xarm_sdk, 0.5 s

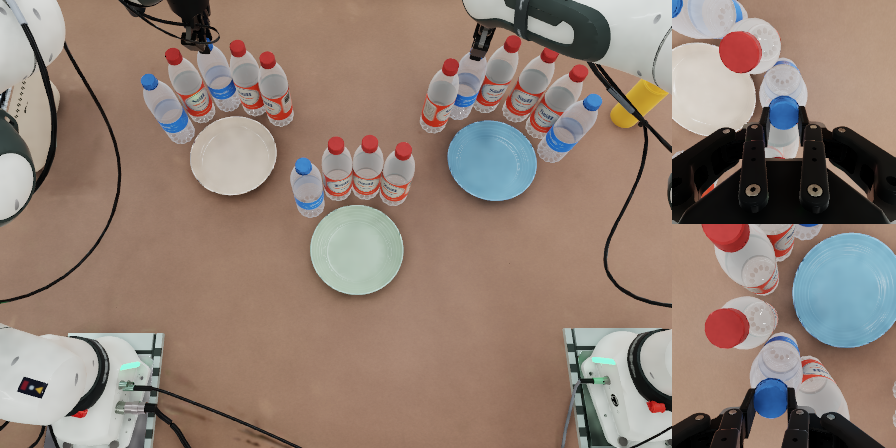R 602 -236 218, 0 -1 -100, -95 33 0, 30. L 631 309 221, 2 3 -100, 100 -9 1, 30. Camera -32 37 1048, 31 1 -95, -1 -100 -2
right.set_servo_cartesian([601.8, -236.1, 218.1, 180.0, -0.6, -109.1])
right.set_gripper_position(292)
left.set_servo_cartesian([631.0, 309.4, 221.1, 179.2, -1.6, 84.7])
left.set_gripper_position(288)

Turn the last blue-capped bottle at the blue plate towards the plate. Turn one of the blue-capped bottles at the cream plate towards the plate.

right.set_servo_cartesian([602.0, -235.8, 224.0, 179.8, -0.2, -110.6])
right.set_gripper_position(0)
left.set_servo_cartesian([625.6, 306.6, 224.0, 180.1, 0.3, 85.7])
left.set_gripper_position(0)
